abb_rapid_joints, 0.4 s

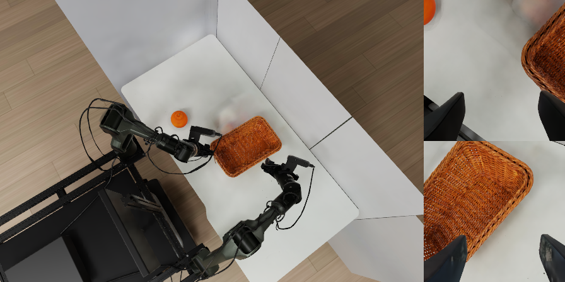R joints 4 115 -88 45 51 -55, 472 -160 175, 32 58 -75, 59 -74 -31, 67. L joints -56 95 -66 27 65 -108, 247 90 180, 33 15 -93, 62 -78 9, 67. Camera 106 -208 1376, 16 23 -96, 81 -59 0
T_ROB_R: MoveAbsJ [4.2,115.4,-88.1,44.5,51.5,-54.6], vmax, fine, tool0;
T_ROB_R: g_MoveTo 67.5;
T_ROB_L: MoveAbsJ [-56.0,94.8,-65.6,27.3,64.7,-107.9], vmax, fine, tool0;
T_ROB_L: g_MoveTo 67.1;

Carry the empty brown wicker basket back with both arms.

T_ROB_R: MoveAbsJ [3.6,113.3,-86.7,44.4,52.3,-54.5], vmax, fine, tool0;
T_ROB_R: g_MoveTo 67.6;
T_ROB_L: MoveAbsJ [-56.1,93.2,-63.9,27.3,65.8,-113.1], vmax, fine, tool0;
T_ROB_L: g_MoveTo 67.8;
